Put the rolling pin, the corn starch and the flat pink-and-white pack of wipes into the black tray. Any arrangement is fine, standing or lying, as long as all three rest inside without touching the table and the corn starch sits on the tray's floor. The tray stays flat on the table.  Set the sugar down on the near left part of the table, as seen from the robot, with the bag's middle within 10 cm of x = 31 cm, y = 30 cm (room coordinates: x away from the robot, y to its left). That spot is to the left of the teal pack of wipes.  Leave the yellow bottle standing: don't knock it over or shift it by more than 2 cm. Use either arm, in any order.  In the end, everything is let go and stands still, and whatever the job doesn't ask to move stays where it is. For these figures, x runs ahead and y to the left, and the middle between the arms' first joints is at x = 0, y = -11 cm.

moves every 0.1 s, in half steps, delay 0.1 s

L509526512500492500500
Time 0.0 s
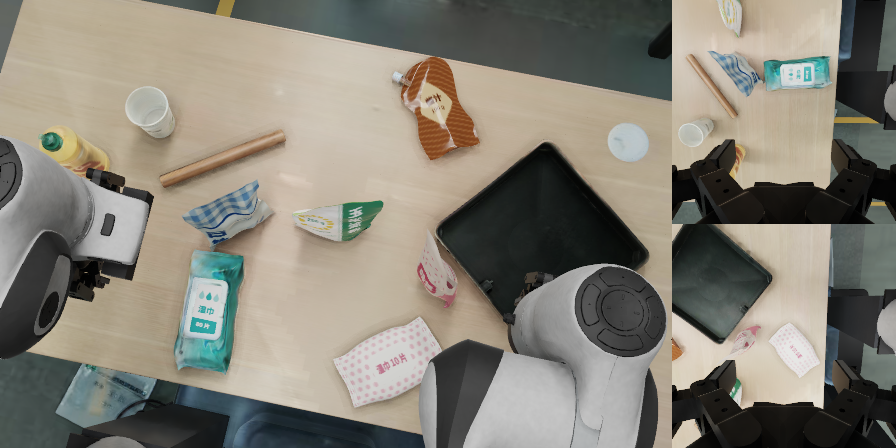C581 R556721249501600496478496403085e530634136 L433719279501600501479501402085e407635163

L517552523500482500500
L519556522500482500500
L524576528496478501500
L529588533496474499500
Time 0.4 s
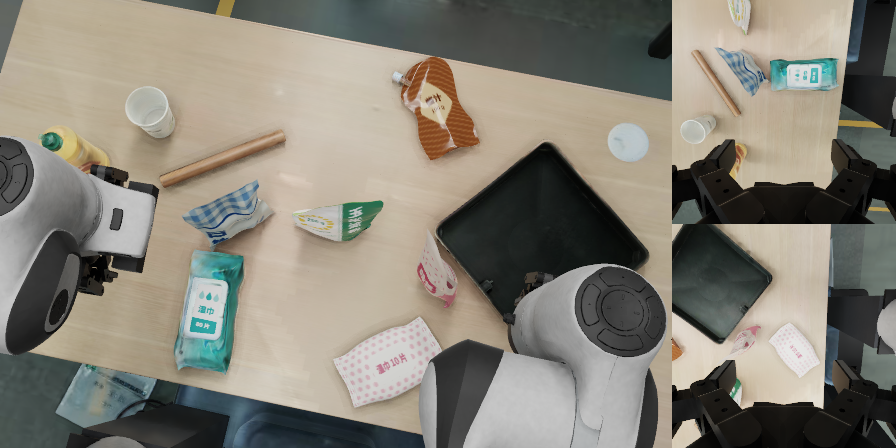C581 R556721249501600496478496403085e530634136 L434723281500600503484503401085e408634166

L533596538496470499500
L524578528496476499500
L524580528494476499493
L525582531496474499493
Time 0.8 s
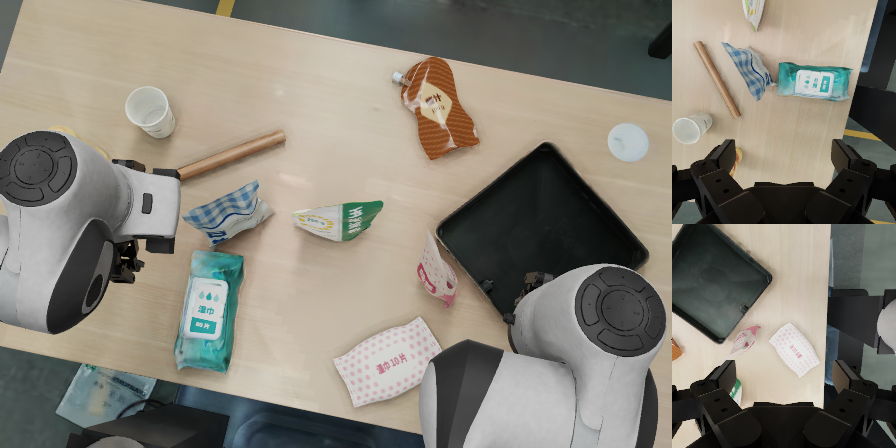C581 R556721249501600496478496403085e530634136 L438733286500600502496502400085e411630175

L530588536498470498493
L524572528496476499500
L526578527496474499500
L528580533495472497500
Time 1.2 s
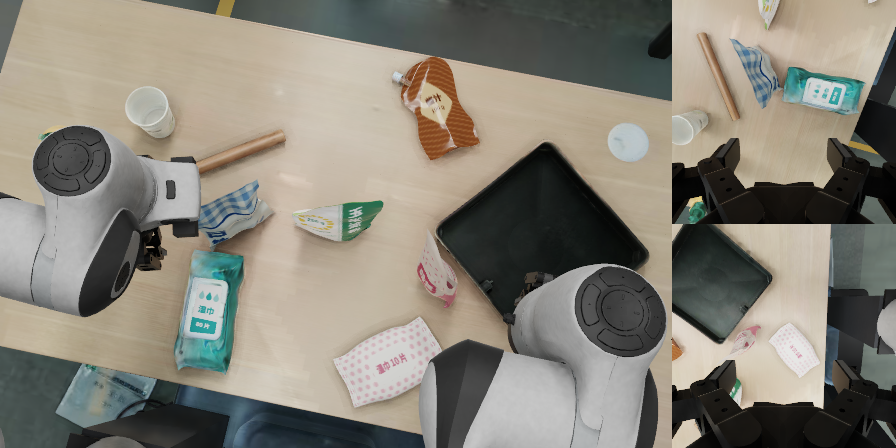C581 R556721249501600496478496403085e530634136 L442744290499600502507502400078e415628186

L531586540497470497500
L526570533495476497500
L528574535496476499500
L529580539496472499500
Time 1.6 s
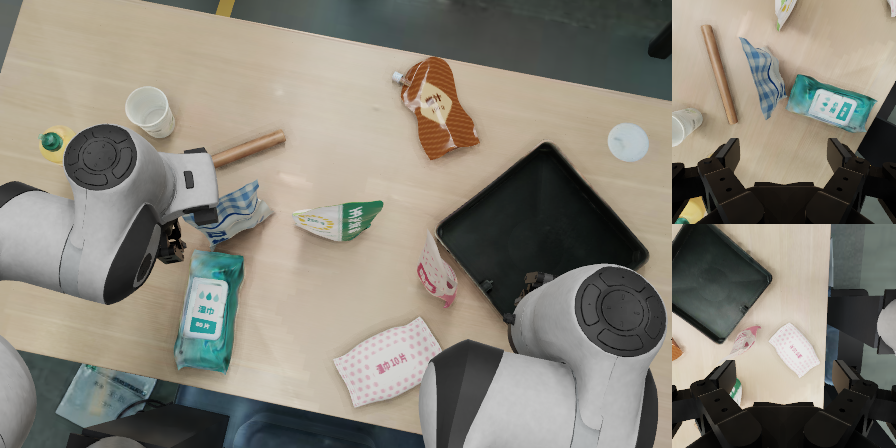C581 R556721249501600496478496403085e530634136 L445754294499600502519502402078e418627197

L532584542498470498500
L526572535496476499500
L522568534496480501500
L517560531496482501500
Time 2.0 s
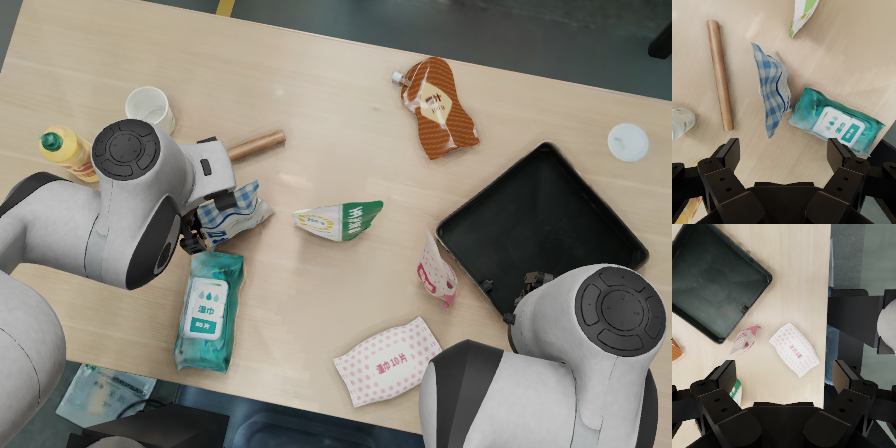C581 R556721249501600496478496403085e530634136 L449763298500600501531501405078e421628209

L515552530498484500500
L512546526498486502500
L509542523500488502500
L508536519500490502500
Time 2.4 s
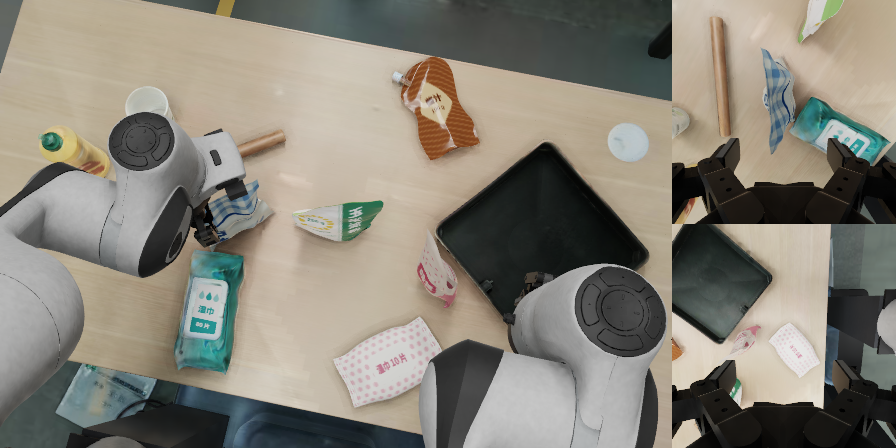C581 R556721249501600496478496403085e530634136 L451769301501600500538500407078e422630218

L510532516500492502500
L509530514498492502500
L509530514498492500500
L510530516498492500500
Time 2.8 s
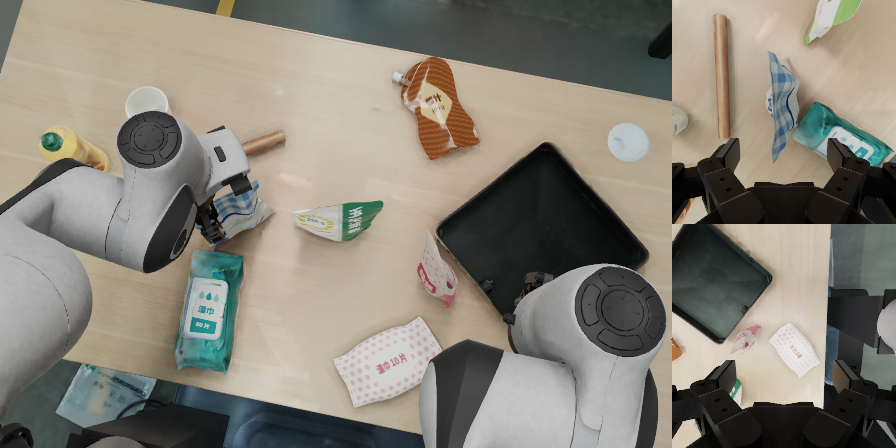C581 R556721249501600496478496403085e530634136 L452772303500600500542500409078e423631222

L507526513
L506522511
L504518507
L504514507
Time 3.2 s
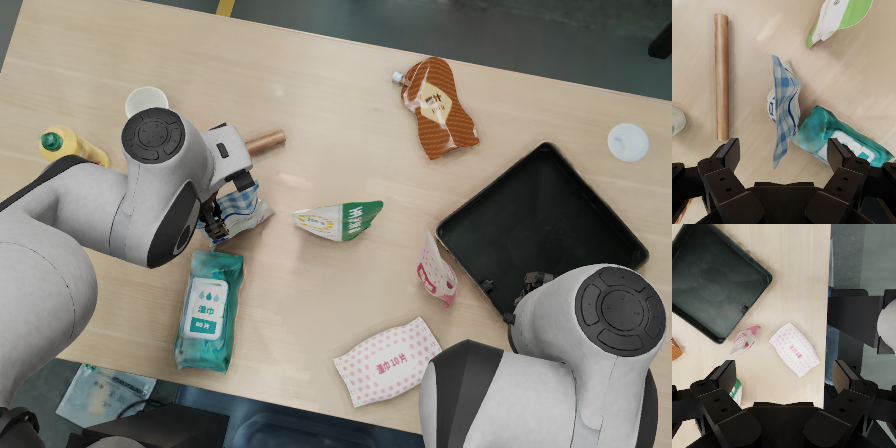C581 R556721249501600496478496403085e530634136 L452774304501600499543499410078e424632224

L503514505
L503514505
L503512505
L503510503
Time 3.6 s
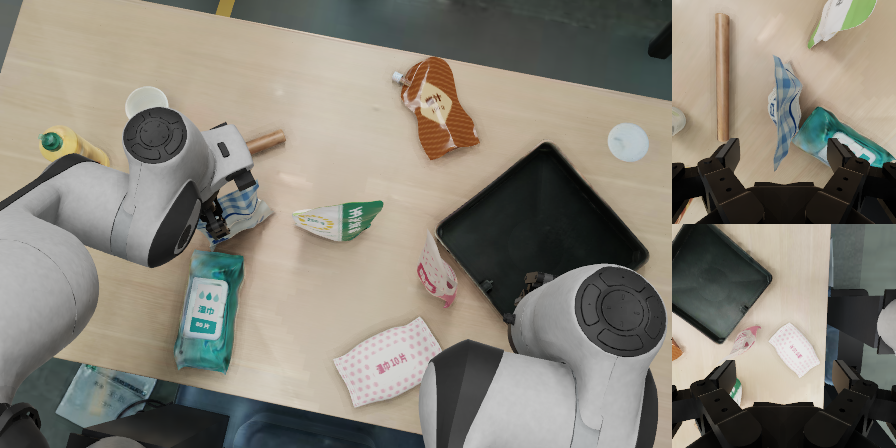C581 R556721249501600496478496403085e530634136 L453775304500600499544499410078e424632225

L500506502
hold
hold
L498496500
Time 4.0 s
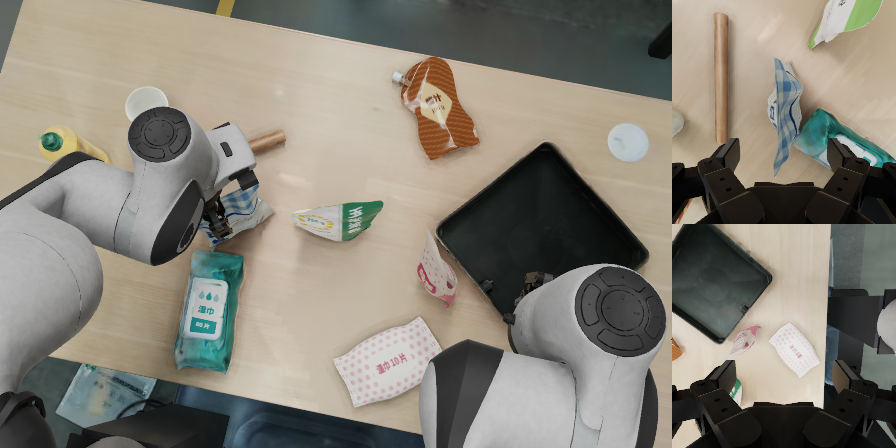C581 R556721249501600496478496403085e530634136 L453776305500600499544499410078e424633227

L498496500
hold
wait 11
L513524503
L522546509500502500500
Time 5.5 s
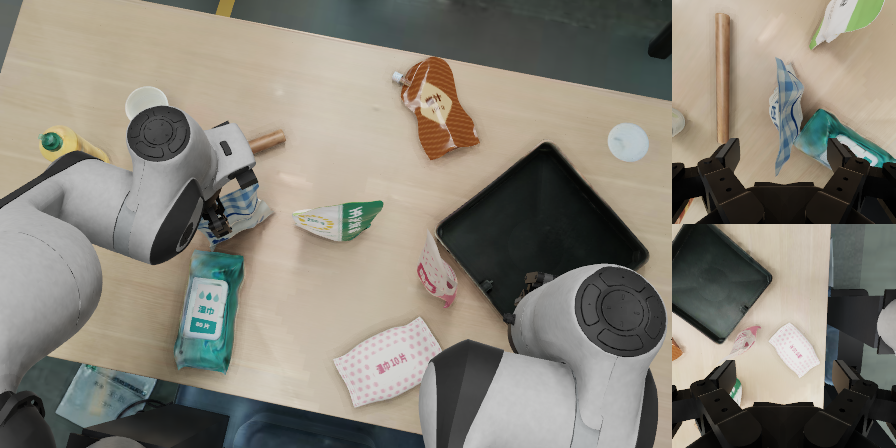C581 R556721249501600496478496403085e530634136 L453776305500600499544499410078e424633227

L527554511
L524570509
L521574510
L517570511
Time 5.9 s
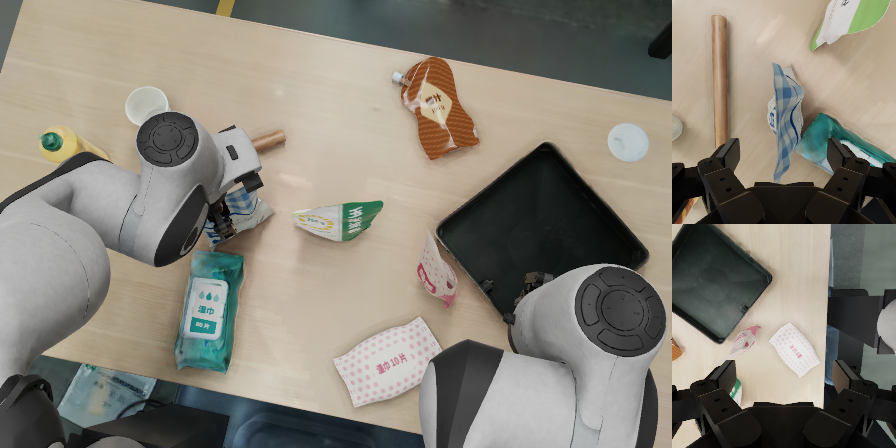C581 R556721249501600496478496403085e530634136 L454781305500600500543500410078e425635231

L515556511
L510548510
L508542510
L506538511
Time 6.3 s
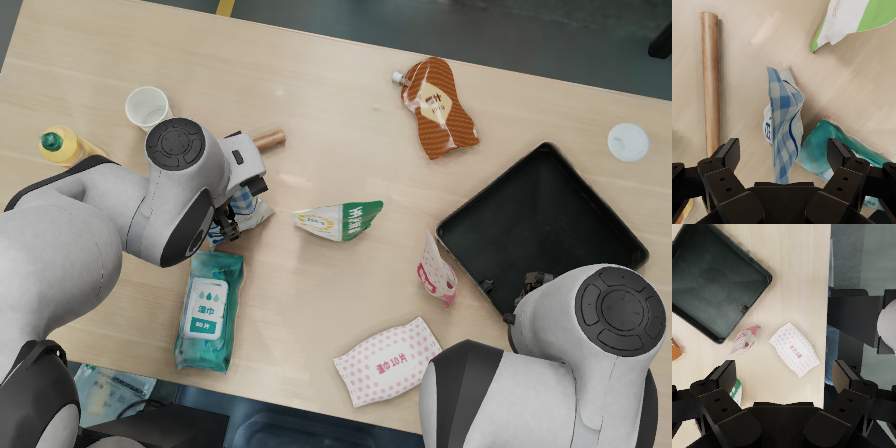C581 R556721249501600496478496403085e530634136 L456787305501600499543499410078e426638236

L506538509
L506532509
L506532509
L506534509
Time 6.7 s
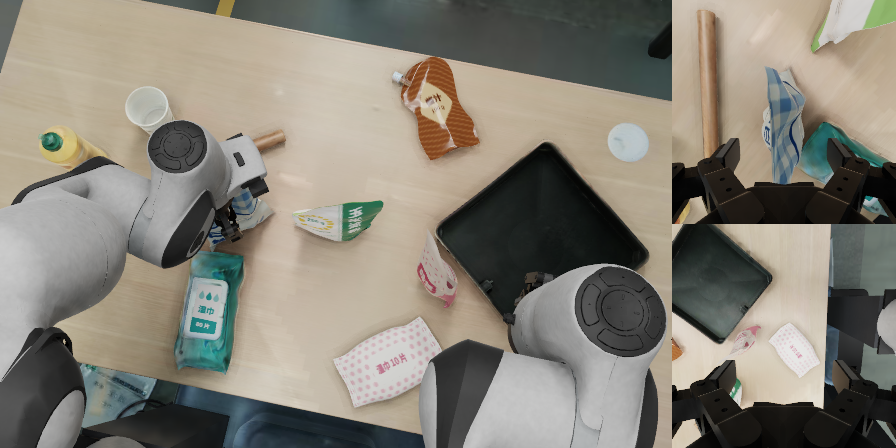C581 R556721249501600496478496403085e530634136 L456790305501600499543499410078e426639239

L506534509
L506532509500500502460
L504528509500500502460
L504522509500500502460
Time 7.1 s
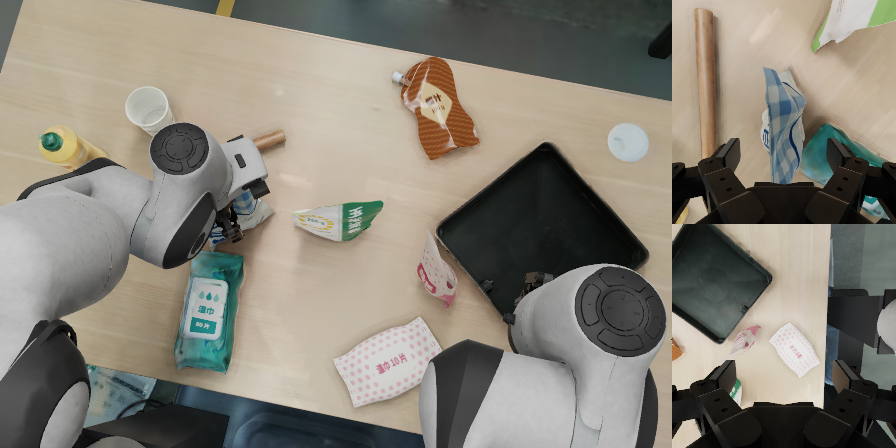C581 R556721249501600496478496403085e530634136 L456792305501600499543499410069e427640240

L504520509500500502460
L504518509500498502460
L504518509500498502463
L506518507500498502473
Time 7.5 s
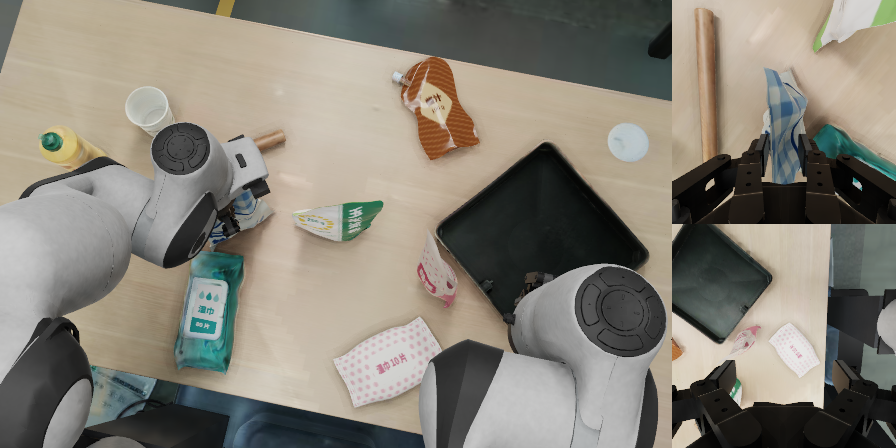C581 R556721249501600496478496403085e530634136 L456792306500600500543500410026e427640241

L503518505500500500476
L503518505500500500476
L503518505500500500476
L503518505
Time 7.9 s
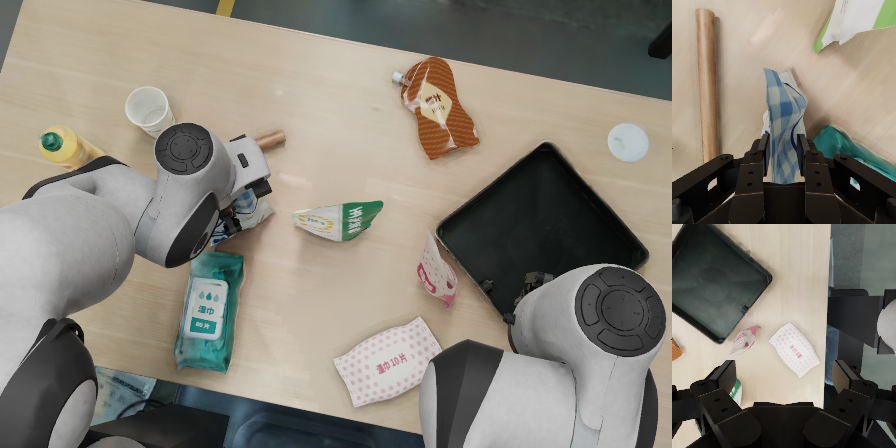C581 R556721249501600496478496403085e530634136 L456792306500600500543500410024e428640240

L501518504
L501518504
L501518504
L501518504
L501518504
L501518504
L501518504
L501518504
L501518504
L501518504
L501518504
L501492504
L501468504
L480434504
L458402503
L433392500
L413394496
L403408486
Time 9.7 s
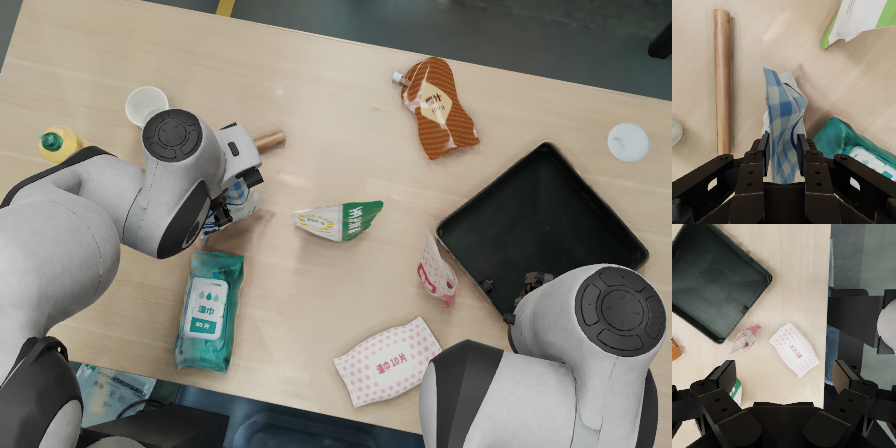C581 R556721249501600496478496403085e530634136 L452784309499600500543501410024e426637235

L426436477
L428450470
L428458468
L418458469
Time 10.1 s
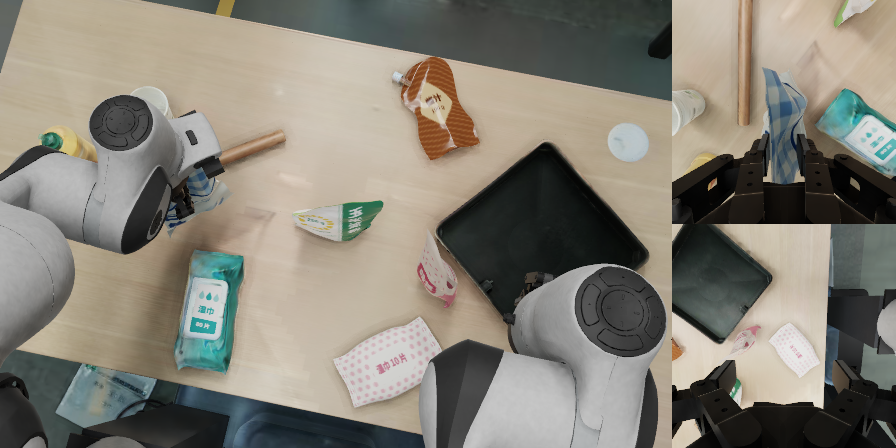C581 R556721249501600496478496403085e530634136 L439776309498600501544502410024e421633227

L433462473
L429464466
L426466461
L418468452
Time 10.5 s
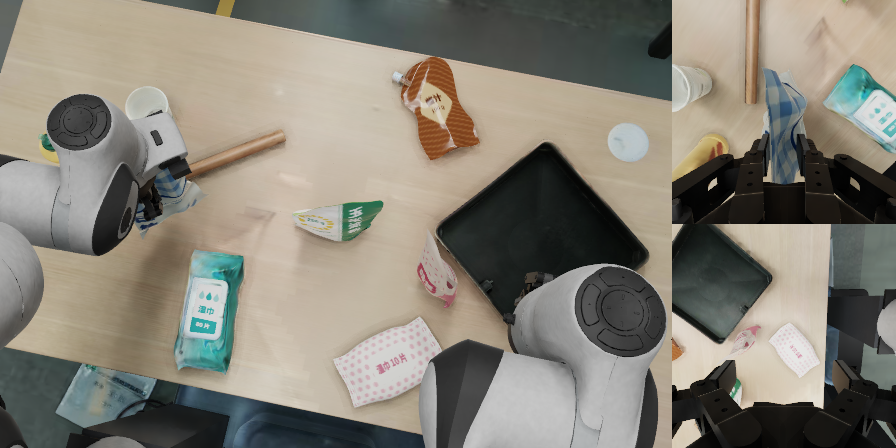C581 R556721249501600496478496403085e530634136 L428773308498600501544502410024e418631224

L435470457
L436478448
L436484442
L430490433
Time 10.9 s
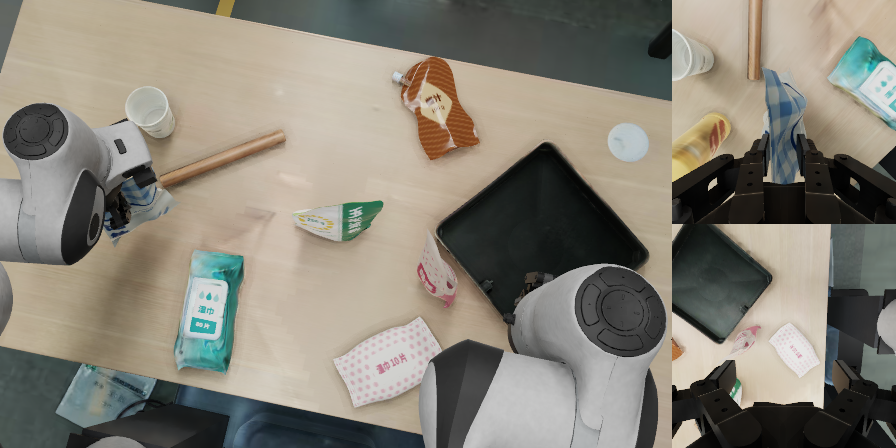C581 R556721249501600496478496403085e530634136 L417772304497600500544501410024e416630220

L447490444
L447496442503500493490
L449502442503500495490
L441510435505500495490
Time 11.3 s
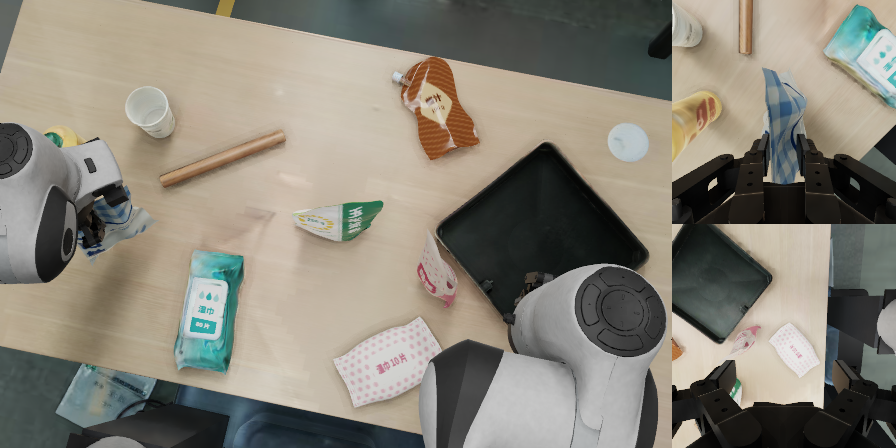C581 R556721249501600496478496403085e530634136 L407774297498600498544499410024e414629217

L455506444505500495490
L453514445505500495490
L456522446
L456528448
